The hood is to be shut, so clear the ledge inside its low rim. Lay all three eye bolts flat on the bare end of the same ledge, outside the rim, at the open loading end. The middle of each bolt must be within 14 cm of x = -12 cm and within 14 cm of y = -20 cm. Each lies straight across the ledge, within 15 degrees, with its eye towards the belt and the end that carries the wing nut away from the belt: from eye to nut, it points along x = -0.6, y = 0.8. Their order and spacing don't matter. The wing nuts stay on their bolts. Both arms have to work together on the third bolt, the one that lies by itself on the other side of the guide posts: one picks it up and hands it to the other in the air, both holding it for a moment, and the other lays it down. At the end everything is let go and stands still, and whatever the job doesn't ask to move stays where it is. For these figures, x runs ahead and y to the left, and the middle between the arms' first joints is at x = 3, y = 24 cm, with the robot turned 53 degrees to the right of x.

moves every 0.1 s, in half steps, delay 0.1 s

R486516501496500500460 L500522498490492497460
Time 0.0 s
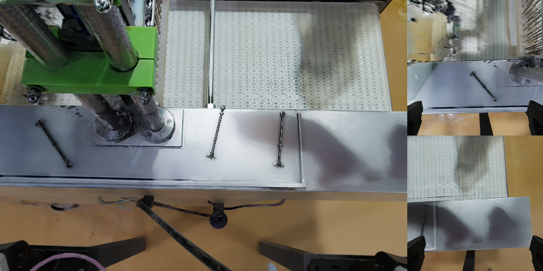C575 R590599296503587549600500494090 L416603302503589545600499494090

R474534499492502501460 L502542498483486494460
R458552500488504503462 L502570496471476491462
R450556501486506503484 L505588494463470488483
R449556503488508501491 L507594493459466488491
R449556505488510501500 L505594490459464488500
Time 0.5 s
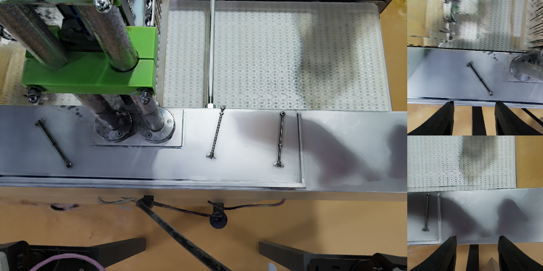C575 R581609295501592539600501496035 L416615302503596529600494507034

R451560505488512501500 L505592490459462488500
R451562507488512501500 L505592488459462488500
R451566507486512501500 L507590491459462490500
R451566507486512501500 L509590489459462490500
R451566507486512501500 L511590487459462488500
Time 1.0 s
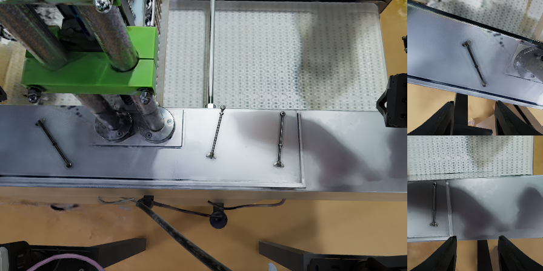C575 R570623295501596528600501494035 L417633301507600505595492531034

R451566507486512501500 L512590485457462487500
R449566507486512501500 L514590483457462485500
R447566507484512500500 L514590483457462485500
R447568505484510500500 L512588483461466486500
R447568503484510500500 L510586483467470488500
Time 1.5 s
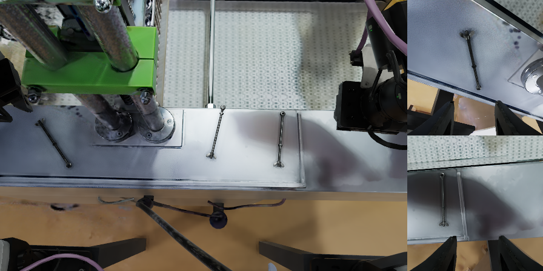C575 R559637296501599517600500491035 L418651301515597482586496551034

R446568500484510500500 L508576483477478492500
R444568500484510502500 L510566485483484494500
R442570500484510502500 L507540487488490495500
R444568498483508504500 L505522488492492495500
R458548496488508503500 L503508486492494495500
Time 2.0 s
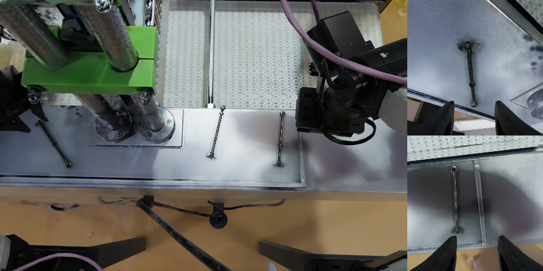C575 R548652297502600505599499488035 L419663302519596477581498558034

R468544495490506503500 L504502482490496497500
R477540494492506501500 L504500480490496497500
R479544492490504501500 L504500478488496497500
R481542490490502501500 L504500478488496497500
R485528490492502501500 L504500480490498497500
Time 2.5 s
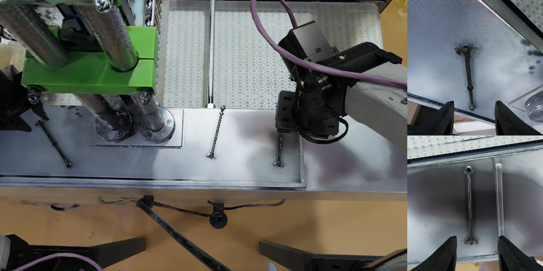C575 R544658297501600502599500486035 L419663301519595477581498559034

R489522491494502501500 L504500484492498497500
R493520489 L503500488
R495524487494500499500 L501500494
R495528487492500497500
R495526487494500497500
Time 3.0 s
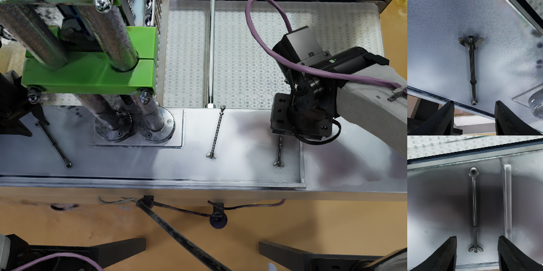C575 R543662298500600502599500485035 L420663299521594474580499560034

R495526487494500497500
R497520488494500499500
R497514490494500499500
R497510490494500499500
R499508488494500497500
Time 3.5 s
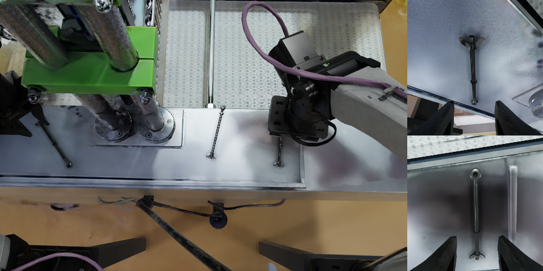C575 R543664298500600503599501485035 L420663299521594474580499560034

R499508486492500497500
R499508486494500497500
R499504488
R501500490
R503500494
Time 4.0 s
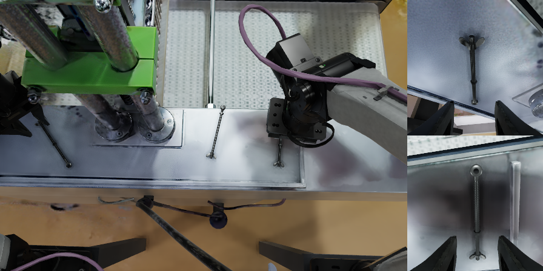C575 R543665297500600500599500485035 L420663299521594474580499560034

hold
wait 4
R500504500
R498510500
R498514502
R495516506
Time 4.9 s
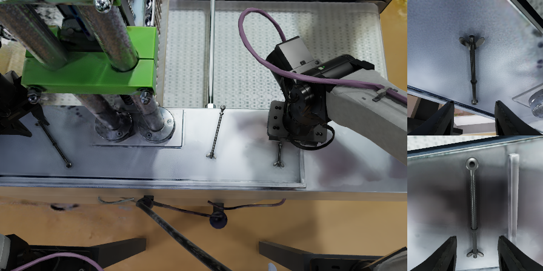C575 R543666295501600499599498485035 L420663299521594474580499560034

R495518508
R495518506
R495520508
R493520507
R493520509
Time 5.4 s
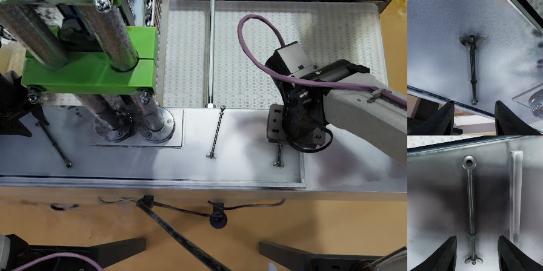C575 R543669295501600498599498485035 L420663299521594474580499560034

R493520509
R493520509
R495518510
R495518510
R495520510
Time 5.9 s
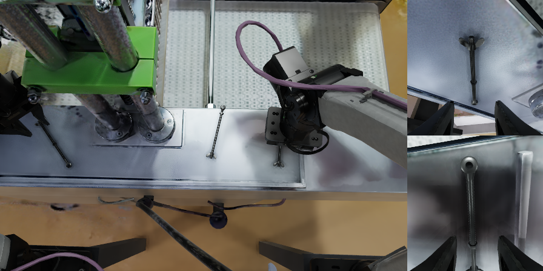C575 R543673295501600498599498485035 L420663299521594474580499560034

R495520510
R495520508
R495520510
R500500500500500500500
R500500500
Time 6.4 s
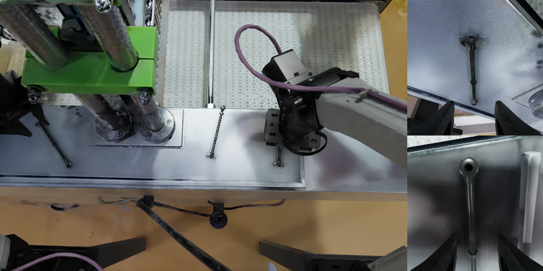C575 R543674295501600498599498485034 L420663299521594474580499560034

R500498502
hold
R500498502502500500466
R500498502502500500466
R500500502502500500486
R500498504502500500493
R498500502502500500493
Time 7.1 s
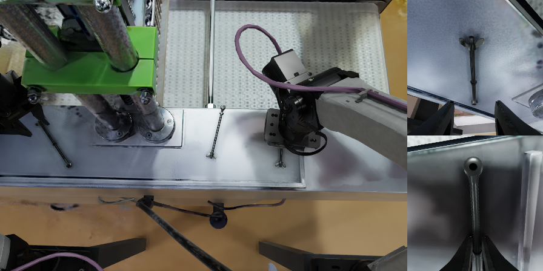C575 R543674295501600498599499485008 L420663299521594474580499560034

R500500502502500500493
R500474502
R502450502
R524440499502496500493
R544432501504494502493
R564450501504490502493
R581472494502488500493
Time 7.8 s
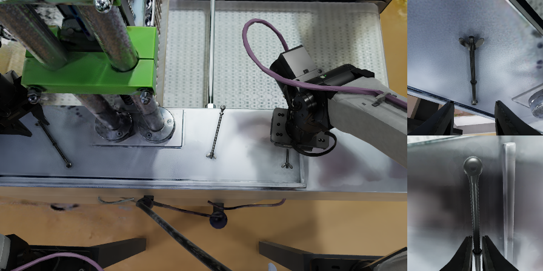C575 R548667294501600499599499485008 L420663299521594474580499560034

R560492488498486500493
R554498486498484500493
R549494495502484500493
R549492497504486500493
R538488506506488501493
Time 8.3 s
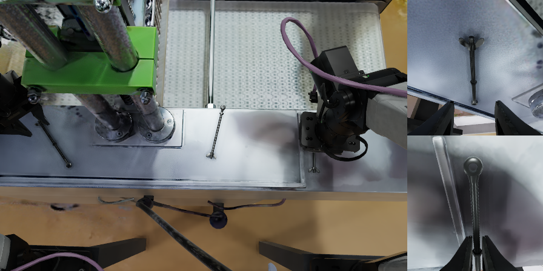C575 R560668290501600495599498489008 L420663299521594474580499560034

R529490507508488501493
R527492507508488501493
R528492505506490501493
R527490509506492501493
R523490510506492501493
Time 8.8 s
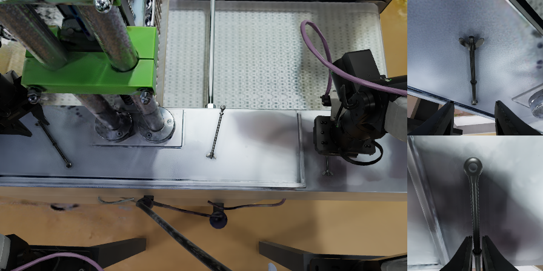C575 R565668289501600496600499493008 L420663299521594474580499560034

R521490508506492501493
R521490508506492501493
R519490508508494501493
R515490510508494501493
R509490511506496501493
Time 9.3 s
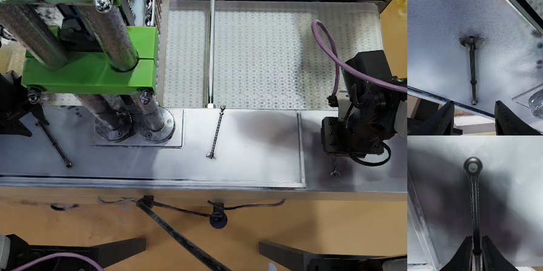C575 R568668288500600496600499495008 L420663299521594474580499560034

R505490513506496501493
R505490513506496501493
R505490513506496501493
R505490513506498501493
R503490512506498501493
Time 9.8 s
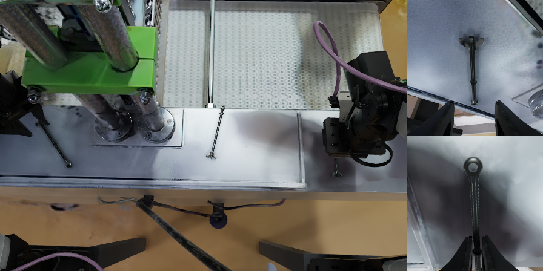C575 R569668289500600496600500496008 L420663299521594474580499560034

R503490510
R501492510
R501496508
R499498506
R499498506
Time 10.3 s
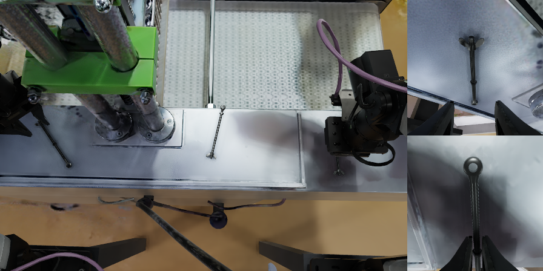C575 R569667290500600498600500497008 L420663299521594474580499560034

R500498504
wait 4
R500506500 L500506500
R500512500 L500512500
R500516500 L500516500
R500520496 L500518502500498500500
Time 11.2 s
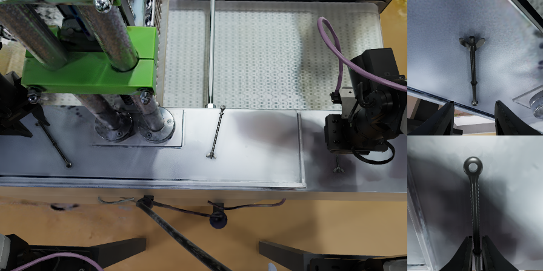C575 R569667291500600500600500497008 L420664299521594474580499560034

R501526492 L500518504
R501530488 L498516504
R502534482494500499493 L498518504
R502536480492500499493 L498518504
R502534480492500499493 L500518504502496500500
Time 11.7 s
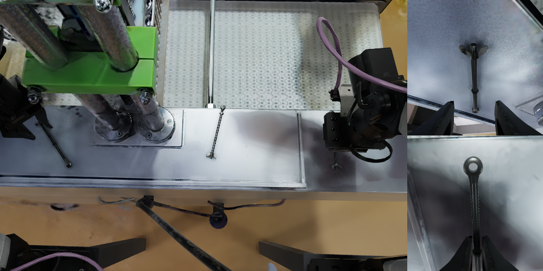C575 R569669292500600503600500497008 L419667299521594473580499560034

R502532482492500499493 L499518506
R502530482492500499493 L499518506
R502528480492500499493 L499518506
R502526480492500499527 L500518504
R502524478490500499527 L500518504
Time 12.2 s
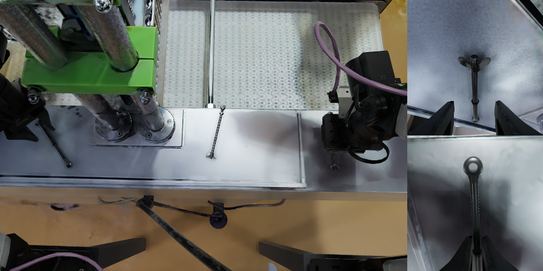C575 R569670293500600503600501497013 L419671299521594473579499561034

R502522478490500499521 L499518506
R502522478490500499500 L499518506
R502520478490500499500 L501518506
R502518480492500499500 L502518504
R501510488 L502518504
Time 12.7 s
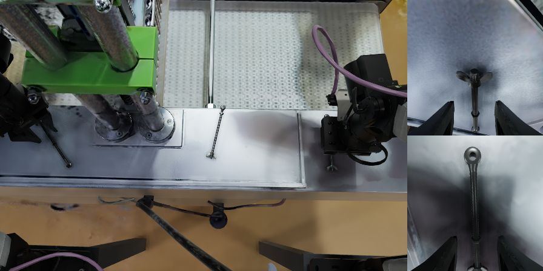C575 R569672291500600500600500497034 L419674299521594474579499561034

R501504494 L502518504
L502518504
L500500500500500500500
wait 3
R494470501502500500500 L500500500500500500466
R488440503504502500500 L500500500500500500466
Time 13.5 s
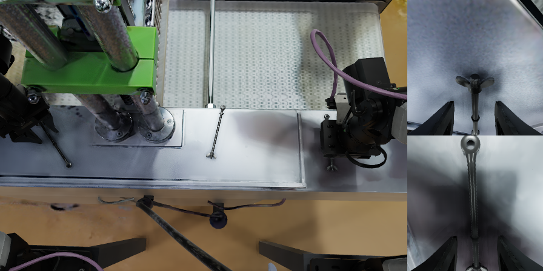C575 R569673290500600499600500497034 L419675298521594474579499561014

R490438503 L500500500500500500486
R460442514516504498500
R432460513524506497500
R421472508524508497500
R420480512530514497500
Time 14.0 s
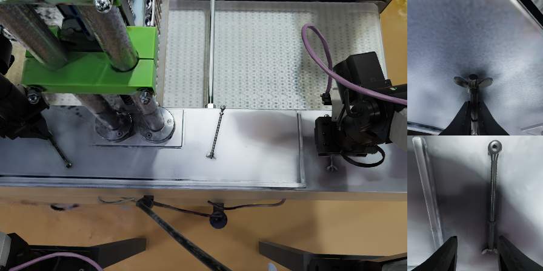C575 R559666290502600507600498499034 L419675298521594474579499561005

R424486518532520497500
R425488522534520498500
R419486526538522498500 L500494500
R418484530540522498500 L500488500
R423486528538522498500 L500486500
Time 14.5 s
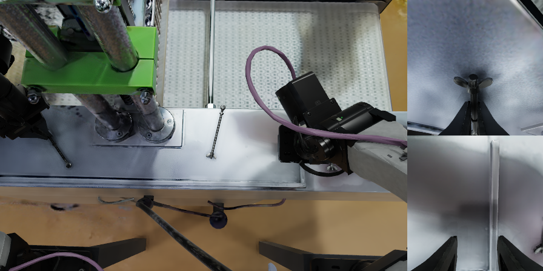C575 R544665290505597522600496495034 L419675298521594474579499561005

R423488528538522498500 L500476500500508500497
R418488532540524498500 L500466500500514500497
R416482535540522500500 L500460500500520500497
R409476541544522505500 L498456504502528500497
R413474541544522505500 L498454504502534500497
